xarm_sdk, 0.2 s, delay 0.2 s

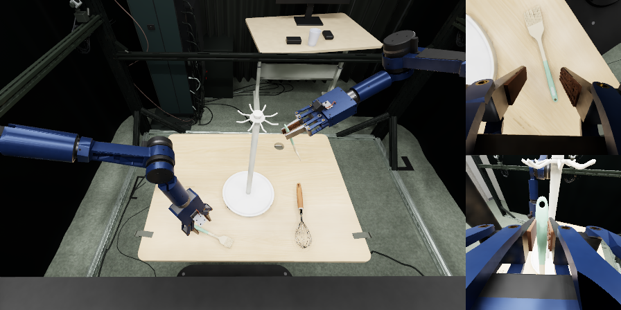R 480 -157 352, -28 87 -41, 95 31 0, 14. L 322 111 64, 3 -18 -98, -73 66 -14, 50. Base. Camera 24 1 803, 64 0 -77, 0 -100 -1
right.set_servo_cartesian([480.1, -157.4, 351.8, 179.3, -65.7, 108.8])
right.set_gripper_position(161)
left.set_servo_cartesian([322.5, 110.7, 63.9, -171.8, -6.6, -133.1])
left.set_gripper_position(560)
base.move(0.0, 0.0, 0.0)

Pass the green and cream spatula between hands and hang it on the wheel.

right.set_servo_cartesian([486.7, -159.5, 367.2, 179.3, -65.7, 108.8])
right.set_gripper_position(0)
left.set_servo_cartesian([322.5, 110.1, 60.3, -174.1, -5.0, -128.1])
left.set_gripper_position(567)
